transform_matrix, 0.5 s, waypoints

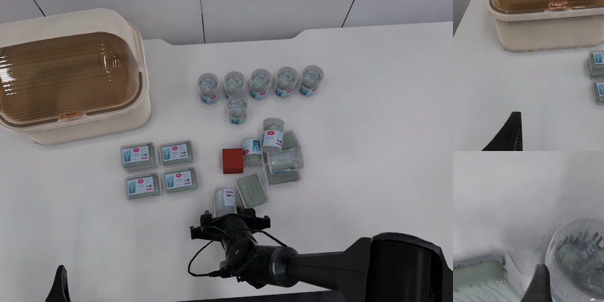R 227 22 41, 53 16 -83, -7 99 14, 66. L 111 325 286, 85 9 -53, 8 -100 -3, 99. Camera 85 28 845, 34 -3 -94, -9 -100 0
right matrix: -0.846 -0.073 0.527 0.227 0.013 0.987 0.158 0.022 -0.532 0.141 -0.835 0.041; gripper: 0.066
left matrix: 0.526 0.080 0.847 0.111 0.013 -0.996 0.086 0.325 0.850 -0.034 -0.525 0.286; gripper: 0.099

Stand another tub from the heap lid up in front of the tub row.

right matrix: -0.839 -0.064 0.540 0.239 0.028 0.986 0.161 0.023 -0.543 0.151 -0.826 0.029
